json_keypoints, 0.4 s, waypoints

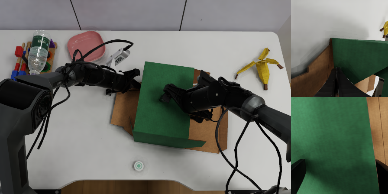R 283 -99 111, 19 41 -89, -38 -81 -45, 92. L 384 17 33, 10 -75 -65, 10 -64 76, 0. Camera -5 2 856, 39 -1 -92, 0 -100 1
{"right": {"points": [259.6, -147.4, 217.7, 304.2, -53.4, 135.8, 261.6, -144.3, 85.3]}, "left": {"points": [372.2, 107.0, 111.3, 385.3, 10.2, 40.9, 383.3, 23.0, 25.7]}}

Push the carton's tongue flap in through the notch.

{"right": {"points": [249.7, -150.9, 200.5, 284.4, -59.6, 111.1, 241.9, -154.1, 68.3]}, "left": {"points": [365.7, 163.3, 127.6, 373.1, 69.0, 53.1, 372.1, 82.6, 38.5]}}
